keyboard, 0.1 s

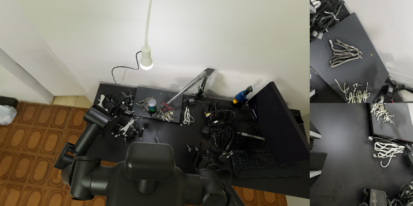R 258 1188 212, -12 78 61, 96 24 -11, 52. L -147 1105 474, 54 71 45, 64 0 -77, 107. Camera 1261, 2 91 41, 100 -2 0

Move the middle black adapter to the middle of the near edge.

R> a21 r2 w11 q3 j1 x41 L> x1
